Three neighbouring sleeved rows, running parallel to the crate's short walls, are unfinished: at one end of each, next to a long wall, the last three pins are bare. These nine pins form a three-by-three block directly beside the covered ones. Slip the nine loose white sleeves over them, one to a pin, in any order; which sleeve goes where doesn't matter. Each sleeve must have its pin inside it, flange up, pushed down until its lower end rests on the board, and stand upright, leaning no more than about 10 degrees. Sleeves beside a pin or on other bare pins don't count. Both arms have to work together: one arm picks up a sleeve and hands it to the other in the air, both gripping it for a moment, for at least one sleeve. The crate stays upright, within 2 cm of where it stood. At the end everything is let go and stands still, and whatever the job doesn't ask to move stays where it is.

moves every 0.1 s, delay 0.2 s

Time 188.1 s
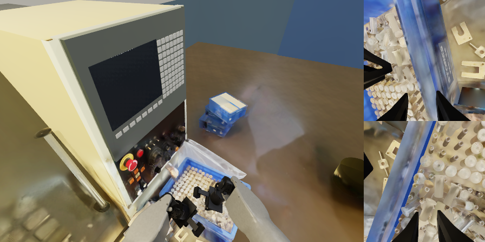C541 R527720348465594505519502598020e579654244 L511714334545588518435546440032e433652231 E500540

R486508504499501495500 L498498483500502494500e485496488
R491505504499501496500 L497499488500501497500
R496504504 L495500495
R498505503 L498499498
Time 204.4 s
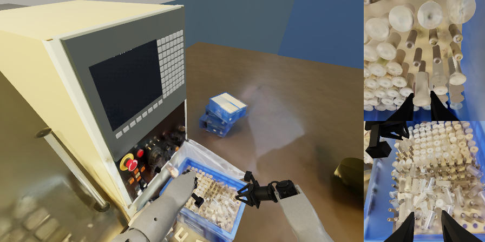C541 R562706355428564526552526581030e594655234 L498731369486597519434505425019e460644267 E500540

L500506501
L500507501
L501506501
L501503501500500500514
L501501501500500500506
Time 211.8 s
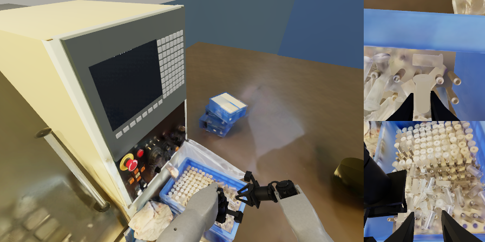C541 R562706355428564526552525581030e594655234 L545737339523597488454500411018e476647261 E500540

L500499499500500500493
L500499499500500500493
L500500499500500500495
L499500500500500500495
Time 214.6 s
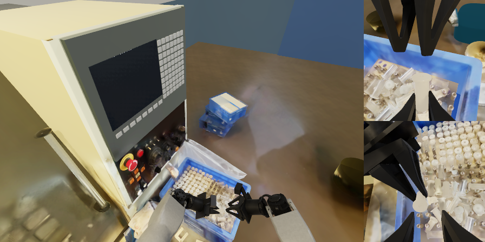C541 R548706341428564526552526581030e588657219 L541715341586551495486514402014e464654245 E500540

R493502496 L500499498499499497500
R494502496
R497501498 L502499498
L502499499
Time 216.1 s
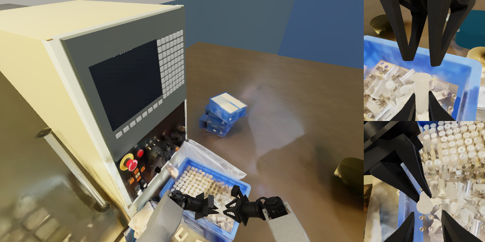C541 R545708340429565528554524581030e586658217 L540715341588547496489514402014e464654244 E500540

R494502502501501498500
R497502502
R497503501
R497504500501500500500
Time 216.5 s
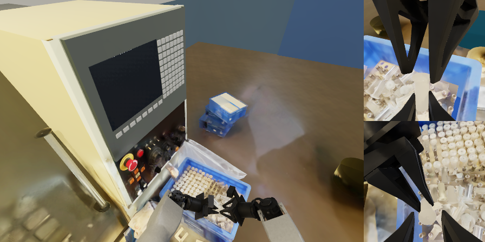C541 R542709340431566530555521581030e584658217 L540715341588547496489514402014e464654244 E500540

R499503501
R499502500500500500495
R500502499500500500495
R501502499500500500490
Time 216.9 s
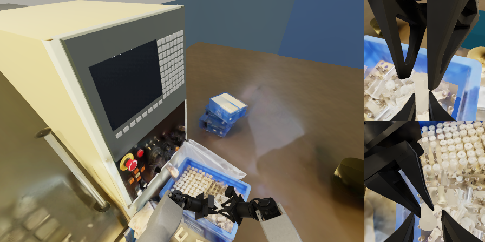C541 R541709341431565531555519581029e583658217 L540715341588547496489514402014e464654244 E500540

R501502499499500500490
R501502499499500500490
R501501500500500500490
R500500500500500500495
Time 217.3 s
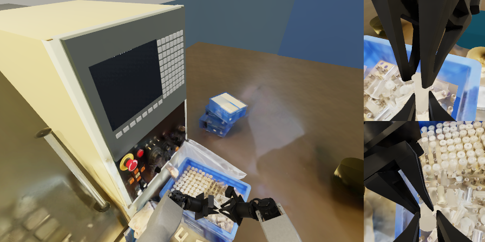C541 R541709341431565532555519581019e583658217 L540715341588547496488514402014e464654244 E500540

R500500500499500500495
R501500500499500500495
R501500500500500500505
hold
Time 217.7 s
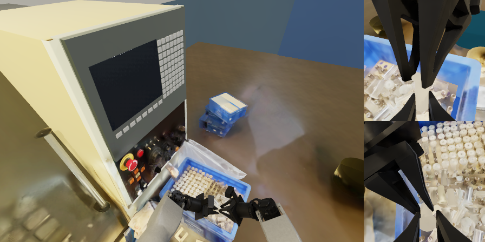C541 R541709341431565531555519581018e583658217 L540716340588547496489513402014e464654244 E500540

hold
L500499500500500499519
L500499500500500499519
L500499500500500500513
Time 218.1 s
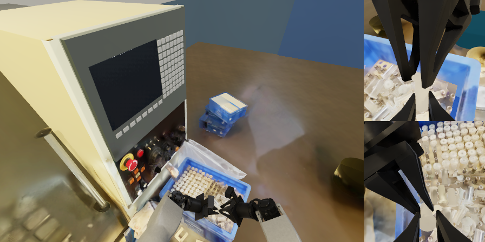C541 R541710341431566531555519581018e583658217 L540716340588547496489513402016e464654244 E500540

hold
R500498500
hold
R503493499 L487493500
R507487498 L475486501
R506490498 L474489495506502504500
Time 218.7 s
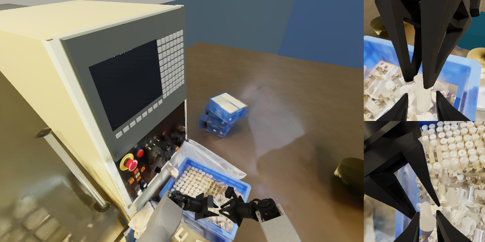C541 R541710340431566531555520581018e583658216 L540715340589546496488514402032e463654244 E500540

R505494499 L476500488512505510500
R501498499 L481504482514507511500
R500498499 L483502481514508510500
R487503506498497495500 L483499486514507510500
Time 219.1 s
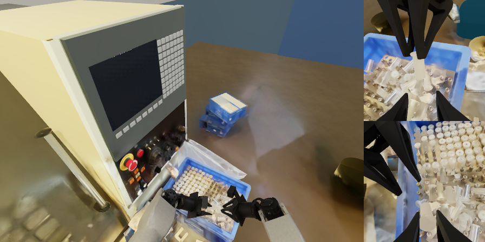C541 R543708340431566531555519581018e584658216 L531712339584554498483523404032e456655240 E500540

R475509511496494489500 L482499488513507510500
R476506513497494491500 L484500492509505507500
R478502518498495491500 L484500493509505506500
R477509515496495488500 L484499492511505508500
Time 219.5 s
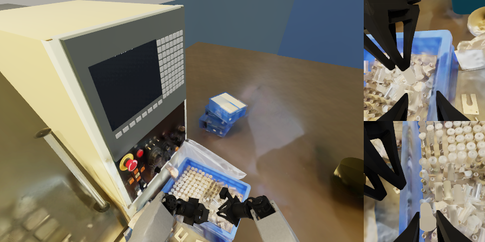C541 R537711340436573524552518583018e584658220 L526712333577564500470536412032e448655234 E500540

R478510510496495490500 L487499491509505507500
R474506512497495491500 L486500491509505507500
R474509514496494489500 L484500492511505508500
R477508512497495491500 L486499492509505507500
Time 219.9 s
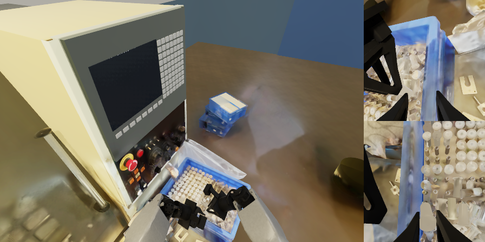C541 R527715344446582516549515586018e582657231 L521712331570571505460544420032e441654230 E500540

R475504514497495491500 L485500491509505507500
R474507513496495489500 L485499493511506507500
R476508511496495490500 L487499492509505506500
R477501514498496493500 L486501492507504506500
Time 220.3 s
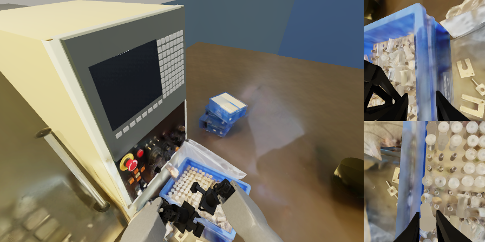C541 R518720347458590508544513589018e577655241 L516712329563577511450551430032e435653227 E500540

R482502512498496493500e478491523 L489500494506503506500
R486503510497497493500e478491520 L491499495506503504500
R485502507498498495500 L492499496505503503500
R485501505498498497500 L493500496504502503500
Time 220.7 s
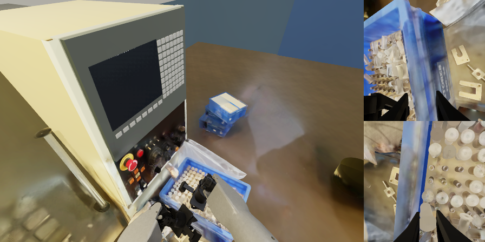C541 R511723351470595502540511591018e569652252 L512711327557580516442554439032e429652224 E500540

R490501505499498497500 L495500496503502503500
R496500505 L497499497
R497501503 L498499498
R498504502
